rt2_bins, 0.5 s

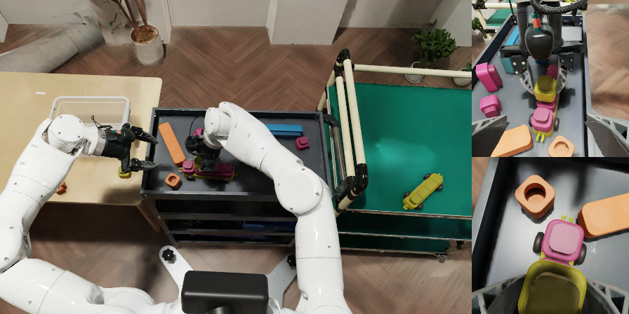R 503 108 174, -6 33 -94, 97 23 2, 44. L 466 239 298, 16 -77 -62, -99 -17 -4, 67. Camera 8 -3 1199, 45 0 -89, 4 -100 3

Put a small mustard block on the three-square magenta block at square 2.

0 128 129 124 134 131 127 255 128 128 128 128 128 128 25
